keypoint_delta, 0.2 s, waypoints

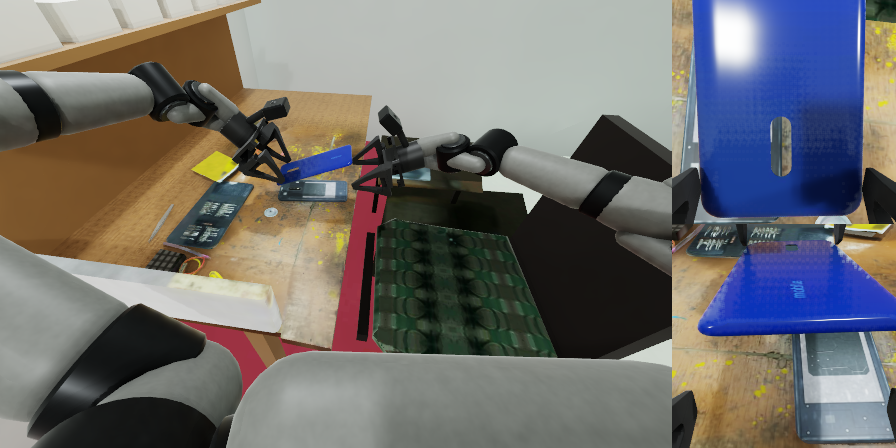R 46 318 465, -93 35 4, 4 0 100, 89. L -115 313 474, 65 76 -3, -3 -2 -100, 77. Base. Camera 409, 0 72 70, 100 0 0

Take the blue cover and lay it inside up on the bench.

R501496485491471497493472505 L497494485524478513523476486 B500500500
